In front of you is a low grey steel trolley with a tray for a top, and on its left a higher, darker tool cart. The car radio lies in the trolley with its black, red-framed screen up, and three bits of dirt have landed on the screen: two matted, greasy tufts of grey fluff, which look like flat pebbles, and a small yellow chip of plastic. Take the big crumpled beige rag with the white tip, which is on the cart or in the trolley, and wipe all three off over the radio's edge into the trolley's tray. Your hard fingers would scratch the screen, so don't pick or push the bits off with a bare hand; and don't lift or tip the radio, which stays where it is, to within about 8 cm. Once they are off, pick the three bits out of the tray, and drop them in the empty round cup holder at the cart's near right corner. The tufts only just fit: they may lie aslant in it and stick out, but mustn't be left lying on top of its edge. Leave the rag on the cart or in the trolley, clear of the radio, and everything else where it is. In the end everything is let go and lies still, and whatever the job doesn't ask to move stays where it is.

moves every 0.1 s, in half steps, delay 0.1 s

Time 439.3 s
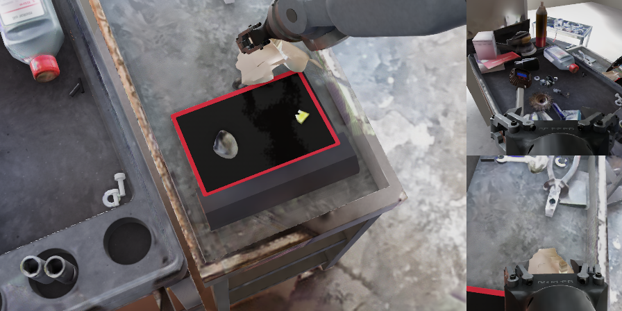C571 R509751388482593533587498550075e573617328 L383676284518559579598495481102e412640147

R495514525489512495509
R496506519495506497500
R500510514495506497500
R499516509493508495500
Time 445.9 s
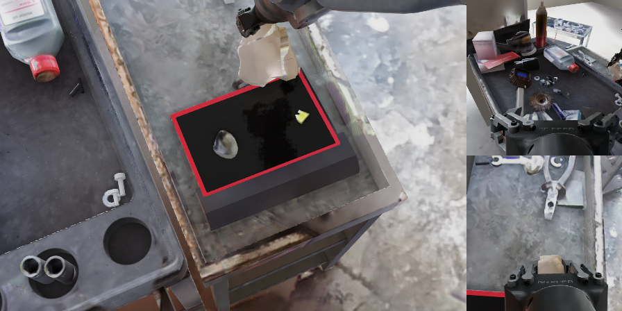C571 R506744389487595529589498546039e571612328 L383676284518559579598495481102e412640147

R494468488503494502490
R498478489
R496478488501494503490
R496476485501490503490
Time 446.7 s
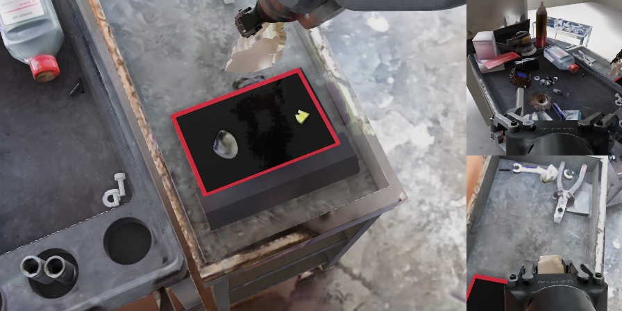C571 R505733384481593531583498556039e577603326 L383676284518559579598495481102e412640147

R498476479501488503490
R503480475500488500490
R502480472500486500490
R502480472499486502490
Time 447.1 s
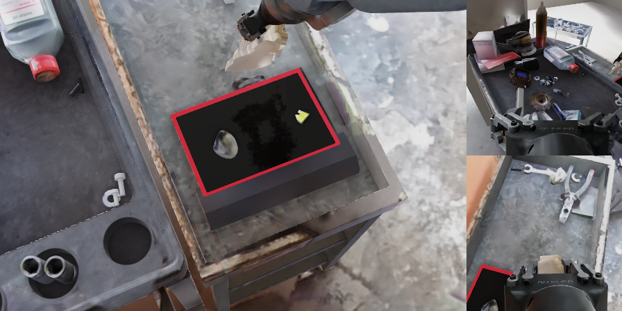C571 R505729380478593530577498564039e579599324 L383676284518559579598495481102e412640147

R505486479499492502490
R502492490e495482497
R498496496e490486498
hold
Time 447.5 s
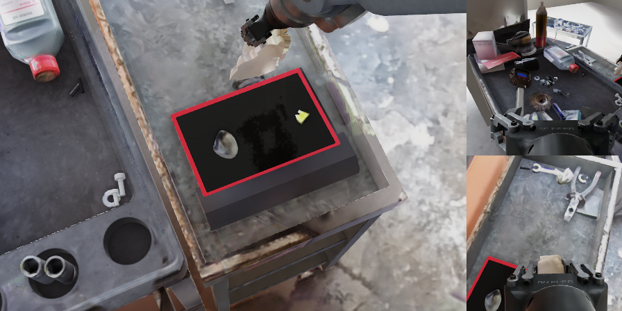C571 R505727377477593529575498566039e581596323 L383676284518559579598495481102e412640147

hold
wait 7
R507500490502496497490
R515500481505492496490
R522502476505490496490
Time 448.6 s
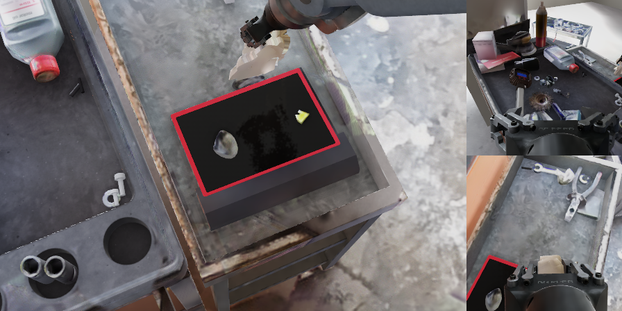C571 R506727376477593529574497568039e580595323 L383676284518559579598495481102e412640147

R523502477505490496490
R520500478505490496490
R520500475505490496490
R522500476505492496490
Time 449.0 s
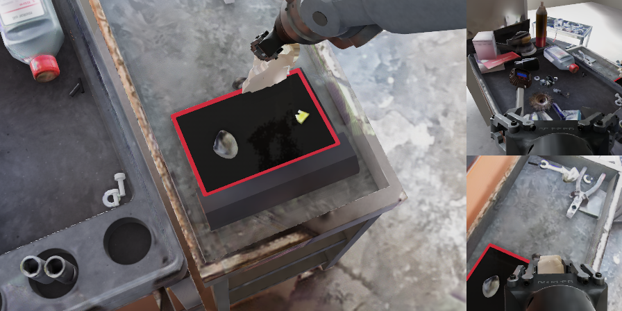C571 R509727372476592531568493573039e583592321 L383676284518559579598495481102e412640147

R522500476505492496490
R519500479505492496490
R518500478505492496490
R519500477505490496490
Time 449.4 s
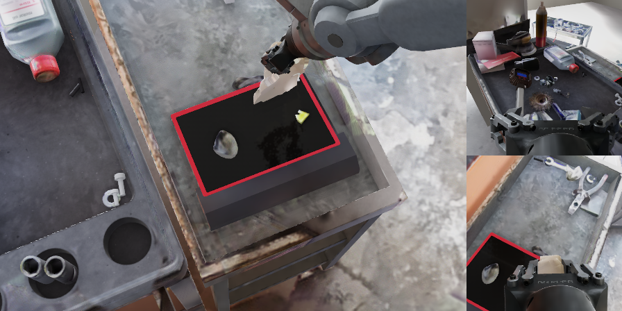C571 R513727367477591533564489576039e586590320 L383676284518559579598495481102e412640147

R522500476505490496490
R522500476505490496490
R520500478507492497490
R520502478507492497490
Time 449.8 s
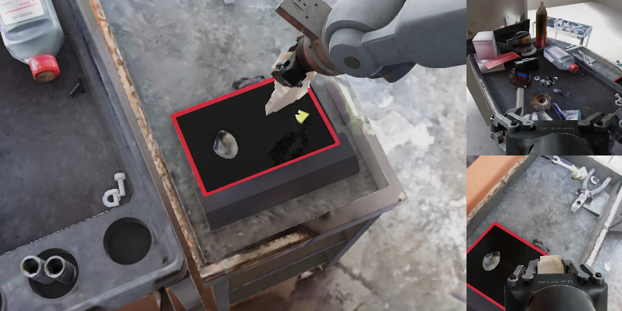C571 R516726362476590536557483580039e588588318 L383676284518559579598495481102e412640147

R520504475505492496490e502488494
R518504478503492495490e501488496
R515502481503492495490
R516502484504492498490
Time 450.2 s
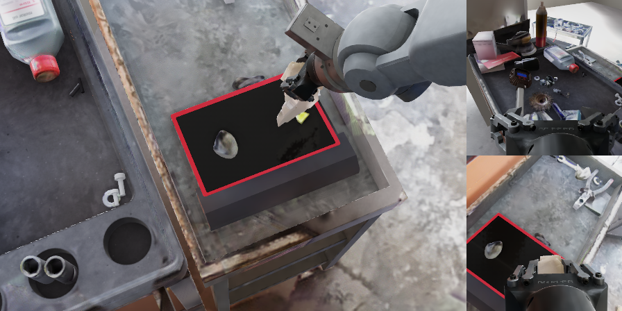C571 R519727358476590537552479583039e589586317 L383676284518559579598495481102e412640147

R515502486504494498490
R511504491
R507502493503498499490
R507504493503496499490
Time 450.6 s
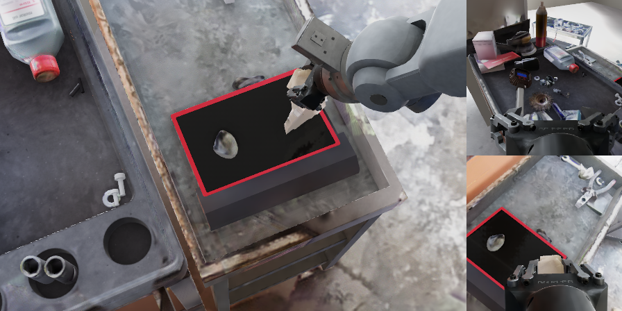C571 R521727356475589538549477584039e590586316 L383676284518559579598495481102e412640147

R510506490501496498490
R508504491501496498490
R510504492504496498490
R509504494
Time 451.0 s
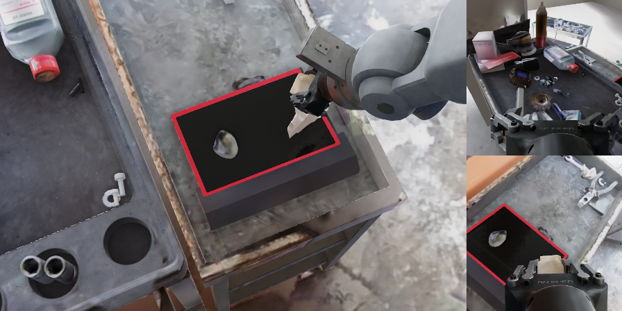C571 R523728354475589539547476585039e591586316 L383676284518559579598495481102e412640147

R508504491501498498490
R507504493501496498490
R506504495
R506504495
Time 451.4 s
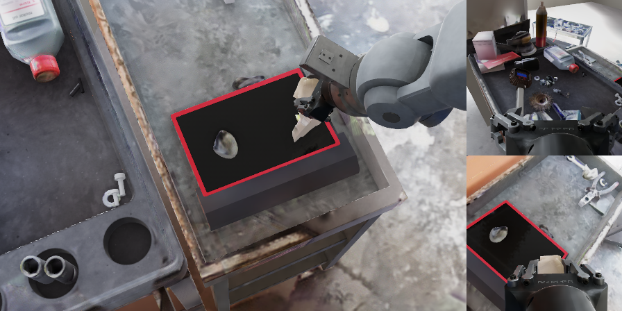C571 R524729353475589539545475586039e591586316 L383676284518559579598495481102e412640147

R508506496503498499490
R509508494
R508510491501498498490
R506508492
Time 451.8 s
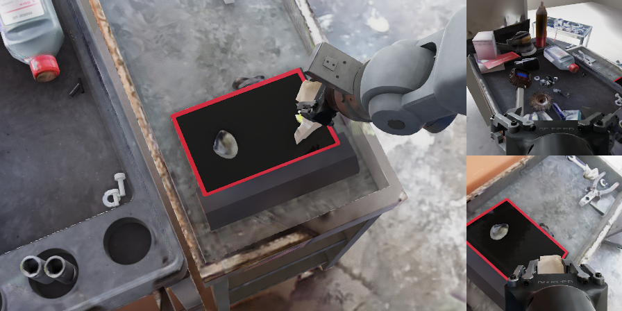C571 R525730352475588540544473586039e591586316 L383676284518559579598495481102e412640147

R505506496501498498490
R504504498
hold
hold
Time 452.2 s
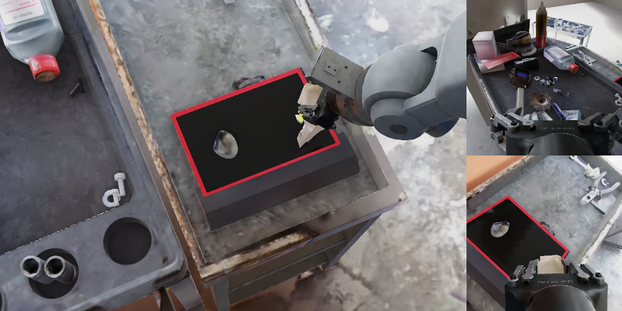C571 R525730351475588540543473586039e591587316 L383676284518559579598495481102e412640147

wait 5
R500510500
R500520500
R499524504
R499522512
R498512510
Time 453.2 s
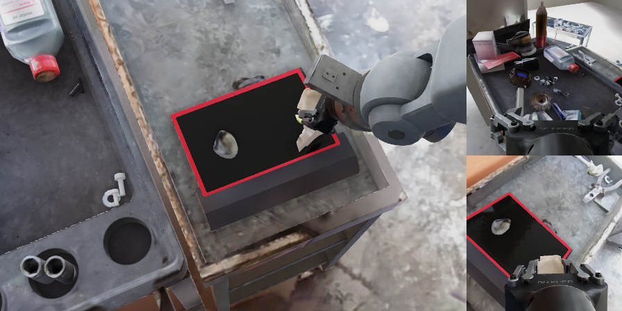C571 R525735351475588540543473586039e590590318 L383676284518559579598495481102e412640147

R494506515
R492504519
R492504521
R495502514
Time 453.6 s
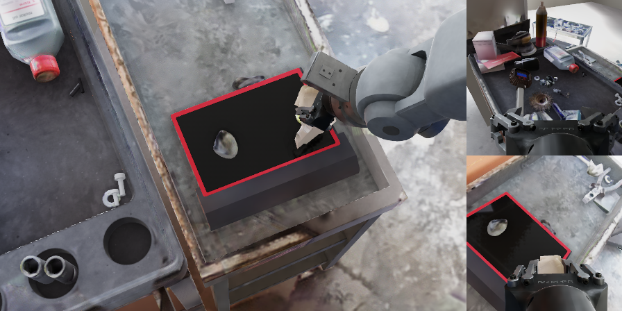C571 R524736354475588540542473586039e589591319 L383676284518559579598495481102e412640147

R495502514
R495502514
R494502515
R495502514
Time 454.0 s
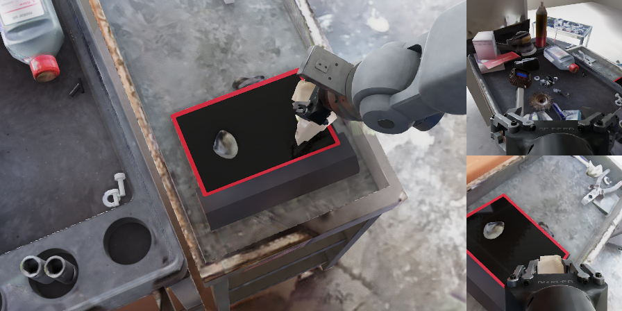C571 R523736356475588540542473586039e588592320 L383676284518559579598495481102e412640147

R495502514
R496502512
R496500512
R495500511
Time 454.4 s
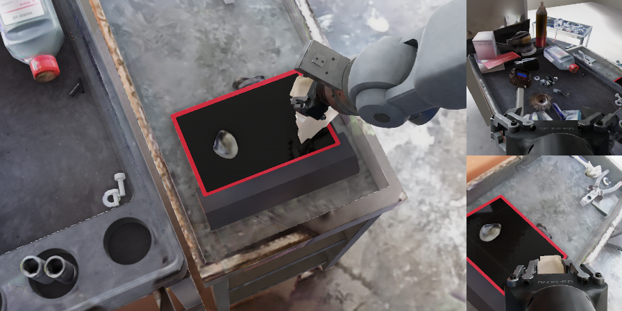C571 R523737358475588540542473586039e587592320 L383676284518559579598495481102e412640147

R495500511
R495502511
R496502512
R495500514
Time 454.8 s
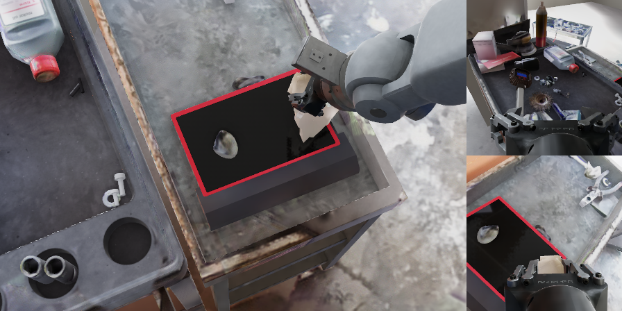C571 R522737359475588540542473586039e586593320 L383676284518559579598495481102e412640147

R495500514
R494500513
R497500508
R499500504
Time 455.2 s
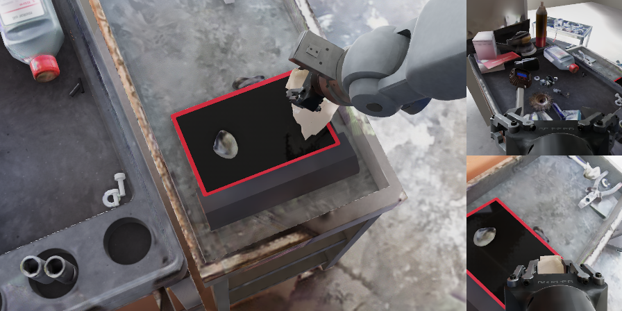C571 R521737361475588540542472586039e585593321 L383676284518559579598495481102e412640147

hold
hold
hold
hold
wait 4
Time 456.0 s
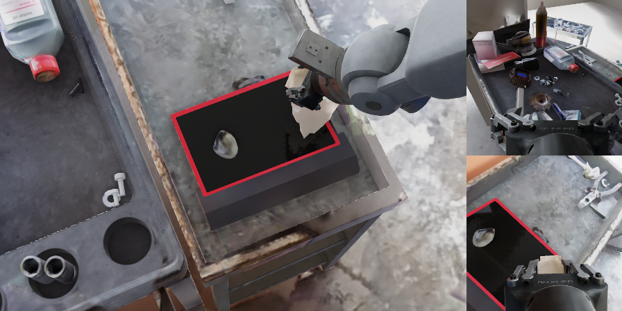C571 R521737362475588540543473586039e585593321 L383676284518559579598495481102e412640147

hold
hold
hold
hold
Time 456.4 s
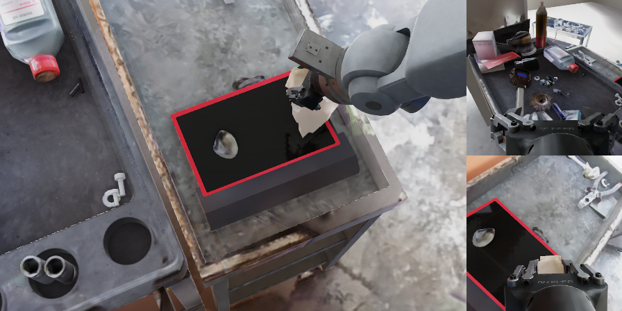C571 R521737362475588540543473586039e585593321 L383676284518559579598495481102e412640147

hold
hold
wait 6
R502490494501504503490
R504480488503508507490
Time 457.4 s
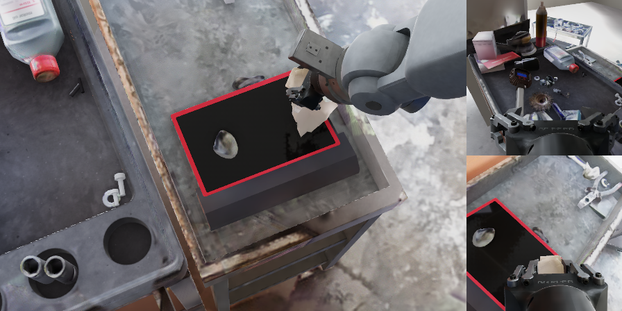C571 R522737361475588541544473586039e586593321 L383676284518559579598495481102e412640147

R500482486502506504490
R501482484503510507490
R501476484505516511490
R505476479504518512490
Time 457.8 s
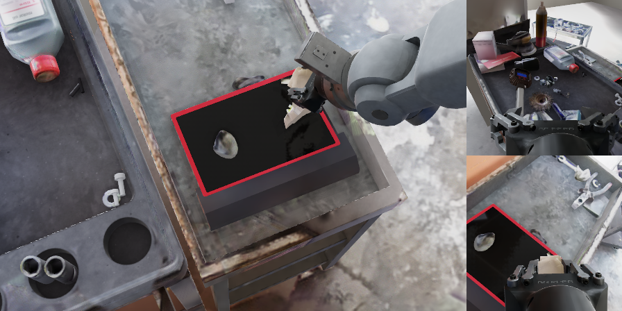C571 R522733360474586545551473582039e590593319 L383676284518559579598495481102e412640147

R503476478504522515490
R505476482507526517490
R505484479507528517490
R505492479505528518490
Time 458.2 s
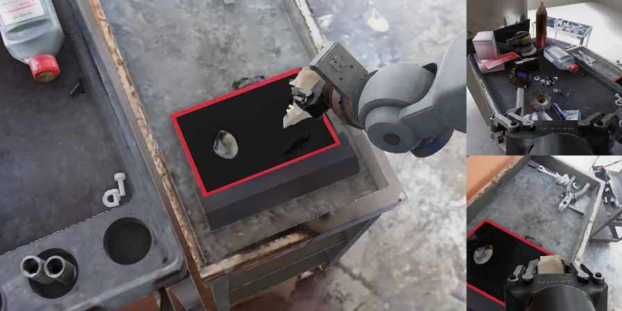C571 R524728357474579555569475568039e597596317 L383676284518559579598495481102e412640147

R505496482505528518490
R506500485506530519490
R506506485506530519490
R506510485505528518490
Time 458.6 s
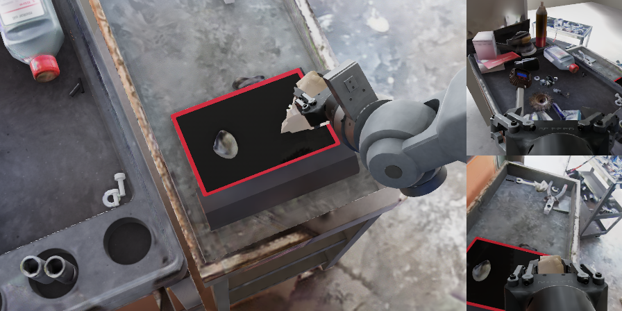C571 R526727356477573565585483549039e601603317 L383676284518559579598495481102e412640147

R507512486505526518490
R509514487506524516490
R511520484504520512490
R509522480503514509490
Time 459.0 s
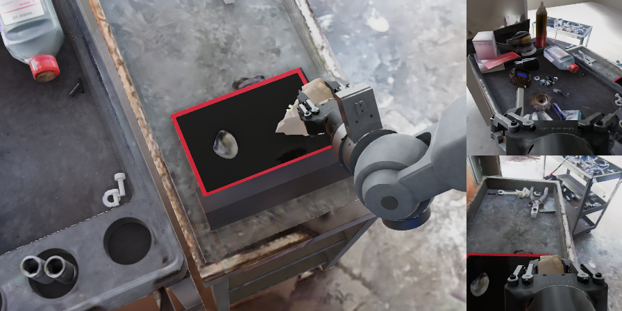C571 R528730354482568571594491533039e603612318 L383676284518559579598495481102e412640147

R510516475501508506490e519538494
R511512471e525530488
R514510469
R517512465
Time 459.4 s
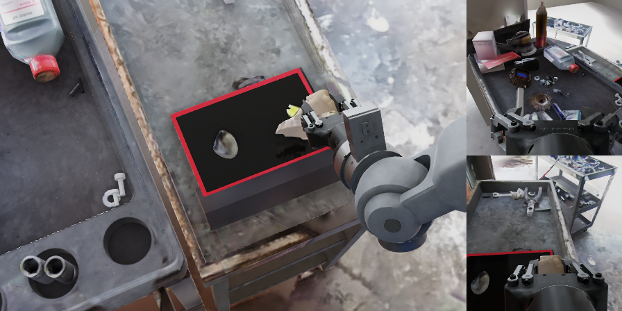C571 R530731351482566573595493530039e605618318 L383676284518559579598495481102e412640147

R520516465
R520518465
R520518468e521522488
R518518471e524524487
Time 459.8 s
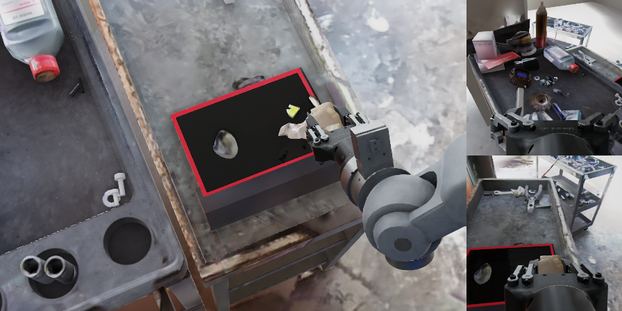C571 R531733346481566573595494530039e606620317 L383676284518559579598495481102e412640147

R516516477
R511514481
R507510483
R507510483
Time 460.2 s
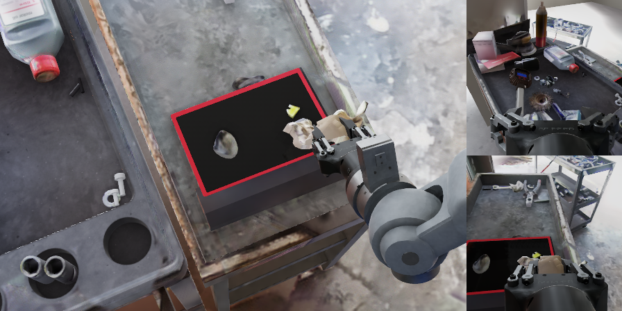C571 R534736342482567572595493529039e609624315 L383676284518559579598495481102e412640147

R506510485
R506510485e509514494
R505508486e510514492
R504506488
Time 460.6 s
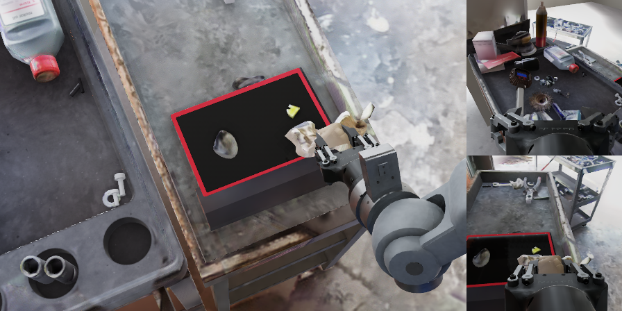C571 R535737339483567572595493529039e609626315 L383676284518559579598495481102e412640147

R500504493
R500504493
R500506493
R503508492
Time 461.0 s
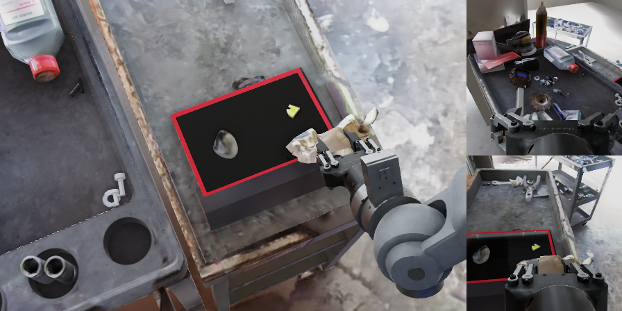C571 R536738338482567572595493529039e610627314 L383676284518559579598495481102e412640147

R503508492
R503508492
R503508492
R503508492
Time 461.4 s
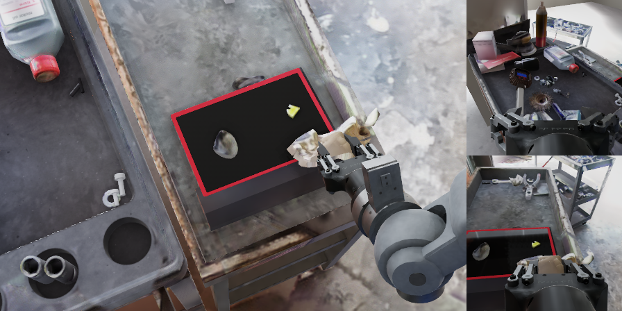C571 R536740337482567572595493529039e610629315 L383676284518559579598495481102e412640147

R503508492
R502506494
R502504497
hold
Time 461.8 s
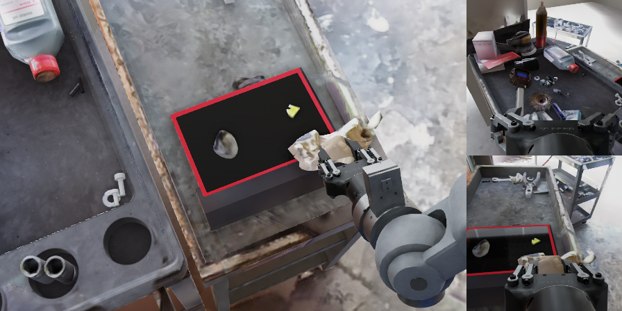C571 R536741336483567572595493529039e609630315 L383676284518559579598495481102e412640147

hold
hold
hold
R496504502504498491490
R493506507506498480490
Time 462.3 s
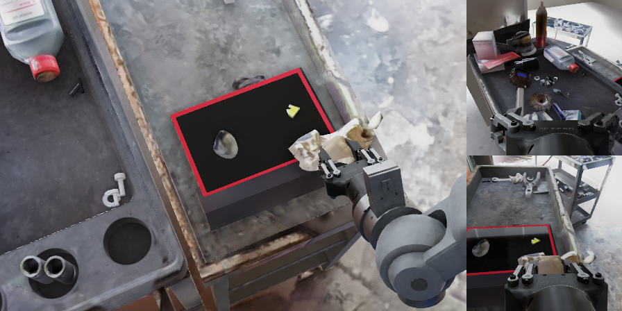C571 R537741336483567572595492529039e608630315 L383676284518559579598495481102e412640147

R483508515506498477490
R481508521508500479490
R485506514506500487490
R486506512e461496517
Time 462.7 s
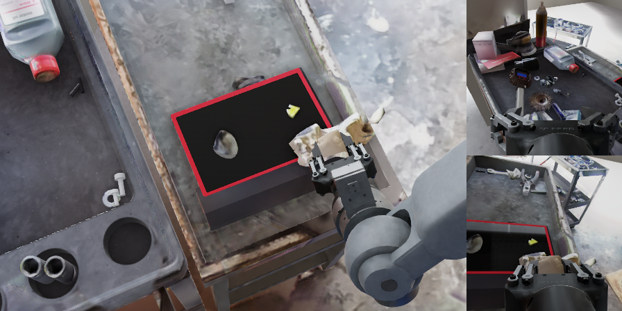C571 R534743339493565576593476529039e597633321 L383676284518559579598495481102e412640147

R491504516e468486514
R491502520501498496490
R493502517
R493502517
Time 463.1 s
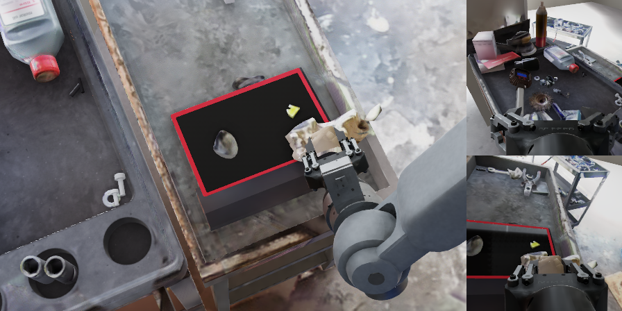C571 R533743341494565576592475529039e592632323 L383676284518559579598495481102e412640147

R493502517
R494502515e480490508
R495500514e479488510
R495500514
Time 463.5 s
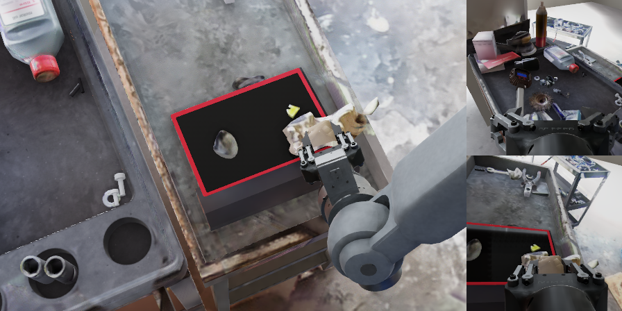C571 R531744344494565576592474529039e590631324 L383676284518559579598495481102e412640147

R496502512
R496502509
R496500509
R496500509
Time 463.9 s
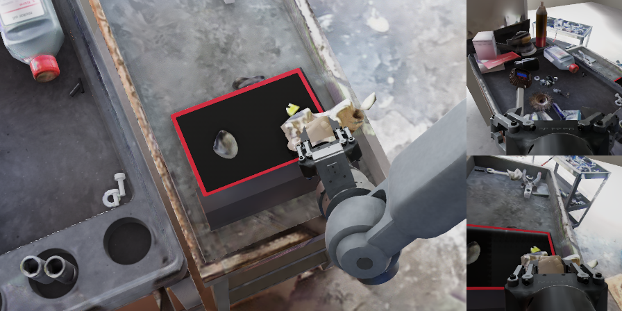C571 R531744346494565576592474529039e588630324 L383676284518559579598495481102e412640147

R495500511e487492505
R495500511e484492506
R495500511
R496502512
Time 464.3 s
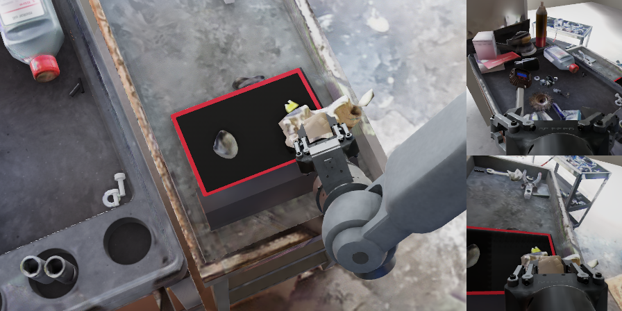C571 R530745347494565576592474529039e587629325 L383676284518559579598495481102e412640147

R496502512
R495500511
R497500508
R498500503
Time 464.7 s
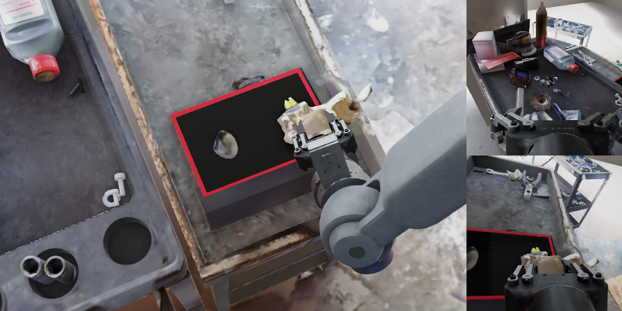C571 R530745349494565576592474529039e587629325 L383676284518559579598495481102e412640147

hold
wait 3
R494502513
R490504522
R491504528
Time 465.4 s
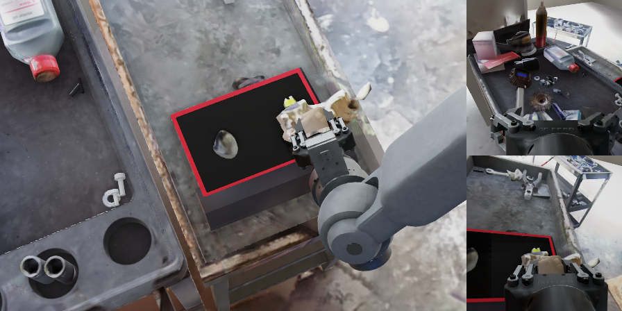C571 R528745351494565576592474529039e586629325 L383676284518559579598495481102e412640147

R491504528
R489506529e482494505
R489506529e478494507
R494504523
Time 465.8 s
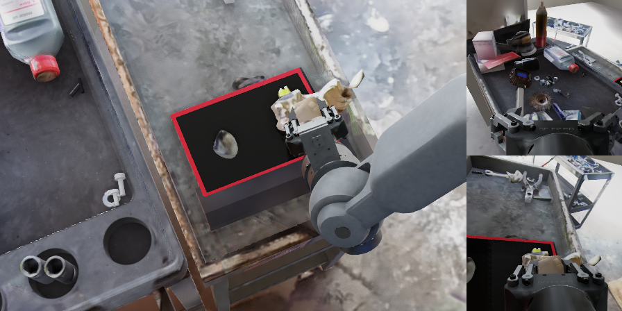C571 R526746356494565576592475529039e585628326 L383676284518559579598495481102e412640147

R497504522
R495506525
R491506530
R494504523
